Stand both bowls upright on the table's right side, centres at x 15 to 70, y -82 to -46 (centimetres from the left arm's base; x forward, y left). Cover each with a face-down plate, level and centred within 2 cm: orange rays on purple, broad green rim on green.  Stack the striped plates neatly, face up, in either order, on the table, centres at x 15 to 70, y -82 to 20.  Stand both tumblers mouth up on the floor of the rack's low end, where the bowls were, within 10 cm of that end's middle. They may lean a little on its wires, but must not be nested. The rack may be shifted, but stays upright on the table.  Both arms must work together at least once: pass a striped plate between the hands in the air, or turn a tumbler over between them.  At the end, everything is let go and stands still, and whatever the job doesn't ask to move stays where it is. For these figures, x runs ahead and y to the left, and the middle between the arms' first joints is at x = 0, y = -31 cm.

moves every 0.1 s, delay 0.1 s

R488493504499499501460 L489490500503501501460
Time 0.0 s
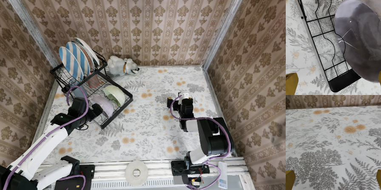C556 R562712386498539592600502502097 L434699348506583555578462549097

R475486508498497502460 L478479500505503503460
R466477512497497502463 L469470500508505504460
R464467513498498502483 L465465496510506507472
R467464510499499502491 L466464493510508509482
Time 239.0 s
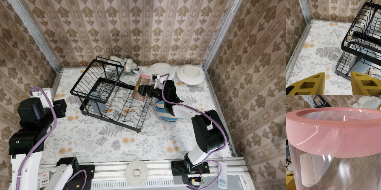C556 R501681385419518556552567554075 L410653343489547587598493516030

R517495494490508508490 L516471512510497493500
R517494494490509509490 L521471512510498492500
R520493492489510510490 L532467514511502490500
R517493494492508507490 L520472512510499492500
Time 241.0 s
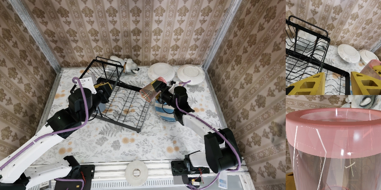C556 R518678381434517573522597497075 L463643359527525593589457486030

R517499493493509510490 L532503503504502487500
R519501491491510512490 L541508501504504486500
R516500492493508509490 L530507502503502489500
R516499493493508510490 L529508500503502489500
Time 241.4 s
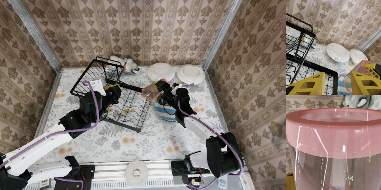C556 R521677380437517576513599488075 L474647359534520592585450480030

R517499492493508511490 L530506497503503487500
R519501491492510512490 L539510493503505485500
R516501492494508509490 L529510495502503489500
R516501492494508510490 L528510493501503488500
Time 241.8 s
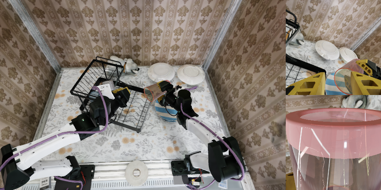C556 R525677378440517578502598481075 L485651358541516590579444475030

R517502492493509511490 L528508490501503486500
R519502491492510513490 L535512485501505485500
R515500493495508510490 L525512489500504488500
R514500493495507509490 L525511490500503488500
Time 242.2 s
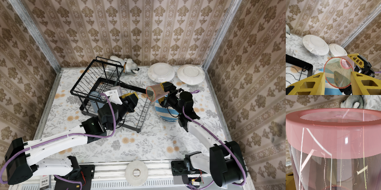C556 R528677377443516581490596474075 L494656354547512587571437470030

R514502493495507509490 L527509489500504486500
R515502492495507509490 L532512486500505486500
R510503494496505506490 L534509494500504488500
R505504497498502503490 L531499503501503489500
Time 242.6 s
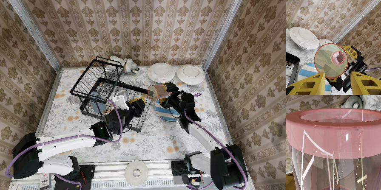C556 R530677376446516583481593470075 L504660351553507584563430466030

R502504498 L526491508502502490500
R502504498 L523484509503502490500
R502504498 L520482509503502491500
R502504498 L518487509502502493500
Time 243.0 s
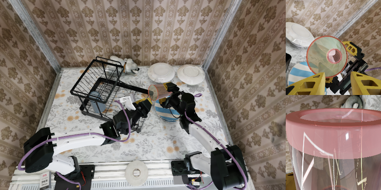C556 R530677376446516583479593469075 L511663353554505584560428466030

R502504498 L517492507501502495500
R502504498 L515494507501502496500
R502504498 L513495507501502496500
R502502498 L511494507501502496500
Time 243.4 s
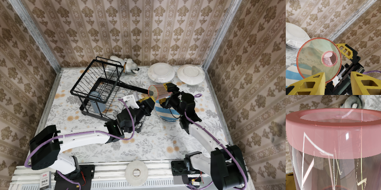C556 R531678376446516583479592468075 L515662354555503584558427465030

R502498499 L506495504501501498500
R501496500 L503496501501501499500
R501496500 L502496500
R501496500 L502496500
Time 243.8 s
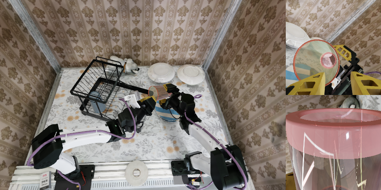C556 R531679376446517583479592467075 L516663355555503583558427464030

R501496500 L502496500
R501496500 L502496500
R501496500 L502496500
R501496500 L502496500
R501496500 L502496500
R501496500 L501497500
R501496500 L501497501
R501496500 L501498501
R501497500
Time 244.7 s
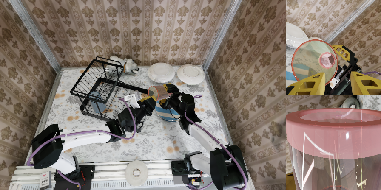C556 R531679376447517583479592468075 L516662355556502583557426464030

R501497500
R501498499
R501498499
R501498500
R501497500
R501497500
R501497500
R501497500
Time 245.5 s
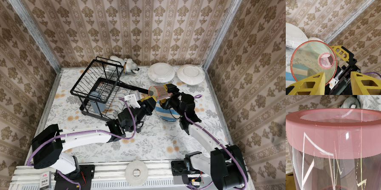C556 R531679376446517583479592468075 L516662355556502583556426463030

R501497500
R500497500
R500497500
hold
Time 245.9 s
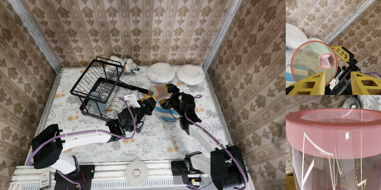C556 R531678376447516583479592468075 L516662355556502583556426463030

hold
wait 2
L505500509501497500500
L512499518502496499500
L516502523502495499500
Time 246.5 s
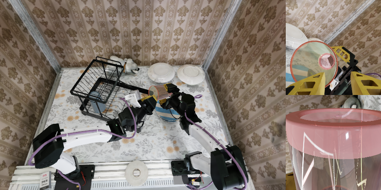C556 R531678376447516583479592468075 L517662356556501583556426463030

L516506522502495500500
L515505517501497500500
L514503514
L508501510
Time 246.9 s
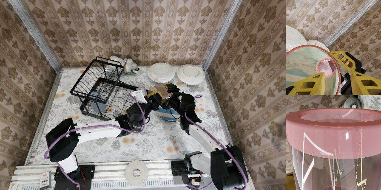C556 R531678376447516583479592468075 L524664363554501584557426464030

L507502508
L507503506
L507504506
L506504506500500501500
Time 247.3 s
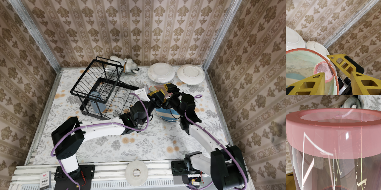C556 R531678376447516583479592468075 L527664366553500585557426464030

L504504505
L503505500
L502506495499501502500
L502507492498502502500
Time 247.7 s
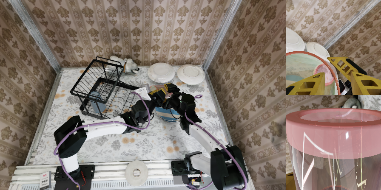C556 R531678376447516583479592468075 L528664368552499585557426464030

L502507493
L501507494
L501507494
L500507495
L500507495
L501507494
L501507494
L501507494
L501507494
L501507494
L501507494
L501507494
L501507495
L500507495498501502470
L500506495498501502470
L503504492499502501488
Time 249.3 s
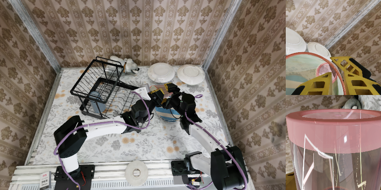C556 R532678376447517583479593468075 L527665368553500585558427464011

L500504494498500500492
L500504494498500500492
L500504494498500500492
L500504494
L500504495
L500504495
L501504494
L501505494
L501505494
L501504494
L501505494
L501504494
L501505495
L501505494
L501504494
L501505494
R500505500498500500524 L499493498500500497492
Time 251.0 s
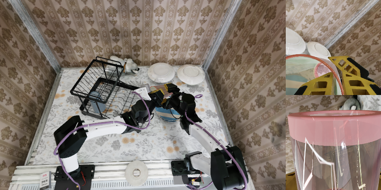C556 R531678376447517583480593468075 L528665368553500585558428464009

R500510499495500499524 L497482502502499493492
R506511485495499499521 L497482502502499493492
R513521471491499497500 L496481503503499493492
R513523467490498496500 L496482503503499494492
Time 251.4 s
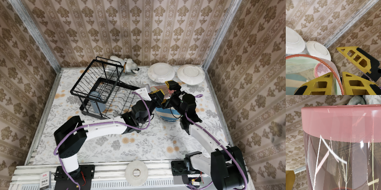C556 R532675375447513584477593472097 L528664367553500585557426464009

R513523468490497494500 L482481498502499497492
R509524473489495492500 L467480493
R507526477489494491500 L461482491500497501492
R506530483489496491500 L458479489500497501492
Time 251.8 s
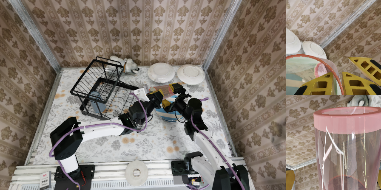C556 R535670368446510583477594474097 L525661364555498583554425462009

R503535489487497492500 L458477490
R500539492485497493500 L461478491
R501539493485498493500 L460476488502497502492
R501538493486498493500 L459475485502497504492
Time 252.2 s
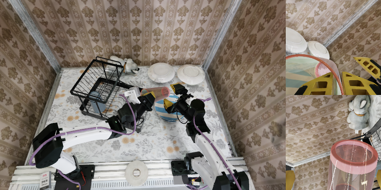C556 R537669366445509583479595476097 L515658358555501583556426463009

R501537493486498494500 L461478485502497505492
R501537493486498494500 L462476482501496511492
R501537493486498494500 L465479477500497516492
R501537493486498494500 L472485481500497516492
